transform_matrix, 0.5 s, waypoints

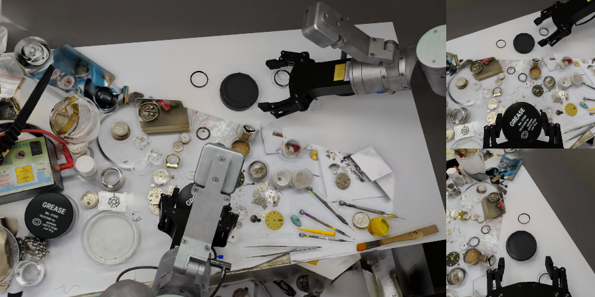R 563 -163 49, 40 64 -66, 84 -55 -2, 68. L 421 18 86, 52 -38 -77, -59 -80 0, 64. Camera 351 90 702, 21 -21 -96, -37 -92 12
right matrix: 0.375 0.836 0.400 0.563 0.539 -0.548 0.640 -0.163 0.754 -0.025 -0.656 0.049; gripper: 0.068
left matrix: 0.617 -0.595 0.516 0.421 -0.457 -0.804 -0.380 0.018 0.641 -0.001 -0.768 0.086; gripper: 0.064

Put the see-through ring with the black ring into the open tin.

right matrix: 0.581 0.691 0.429 0.566 0.520 -0.721 0.458 -0.181 0.626 -0.043 -0.779 0.056; gripper: 0.063
left matrix: 0.617 -0.595 0.516 0.421 -0.458 -0.804 -0.380 0.018 0.640 -0.002 -0.768 0.086; gripper: 0.023
